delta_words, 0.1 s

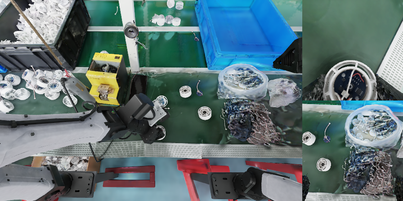R 348 246 223, -2 88 48, 100 1 1, 94. L 24 533 133, 62 79 2, 48 -35 -80, 51. Camera 565, -1 89 45, 100 1 0

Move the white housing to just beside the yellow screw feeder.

R right 0 L left 29 up 57 near 10 tipaway 1 tipleft 2 close 6
